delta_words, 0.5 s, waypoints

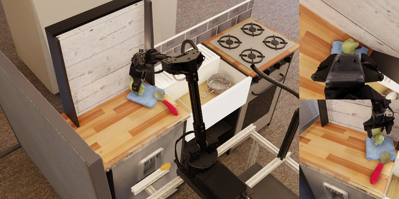R -40 932 1020, -13 97 22, 33 -17 93, 49. Camera 1134, 0 71 71, 100 0 0

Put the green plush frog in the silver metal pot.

R left 6 down 39 away 7 tipaway 0 close 41
